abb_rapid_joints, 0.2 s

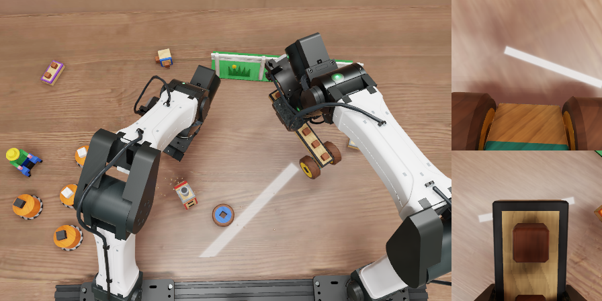R joints 21 99 85 -58 -4 -12, 370 -102 167, 32 15 -94, 54 -84 5, 31. L joints -23 119 81 -53 -18 -85, 367 149 27, 12 26 -96, 88 -48 -2, 89. Camera 20 38 903, 33 -1 -94, -2 -100 0
T_ROB_R: MoveAbsJ [20.8,98.6,85.1,-58.0,-3.9,-12.0], vmax, fine, tool0;
T_ROB_R: g_MoveTo 31.3;
T_ROB_L: MoveAbsJ [-23.4,118.6,80.7,-52.5,-17.9,-84.6], vmax, fine, tool0;
T_ROB_L: g_MoveTo 88.8;

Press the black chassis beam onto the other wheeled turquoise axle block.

T_ROB_R: g_MoveTo 0.0;
T_ROB_L: MoveAbsJ [-23.4,118.2,81.2,-52.7,-17.8,-84.8], vmax, fine, tool0;
T_ROB_L: g_MoveTo 87.7;
